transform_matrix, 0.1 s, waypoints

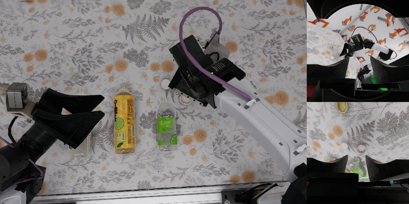R 327 -128 76, 31 -5 -95, -52 -84 -12, 60. L 263 93 264, 59 -75 29, -58 -15 80, 75. Camera 166 -17 777, 18 -2 -98, -7 -100 1
right matrix: 0.795 -0.522 0.310 0.327 -0.533 -0.844 -0.053 -0.128 0.290 -0.123 -0.949 0.076; gripper: 0.060
left matrix: 0.555 -0.582 0.594 0.263 0.643 -0.152 -0.750 0.093 0.527 0.799 0.290 0.264; gripper: 0.075

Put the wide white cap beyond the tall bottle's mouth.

right matrix: 0.723 -0.644 0.251 0.320 -0.647 -0.758 -0.080 -0.135 0.241 -0.105 -0.965 0.064; gripper: 0.064
left matrix: 0.556 -0.582 0.593 0.263 0.645 -0.148 -0.750 0.093 0.524 0.799 0.293 0.264; gripper: 0.076
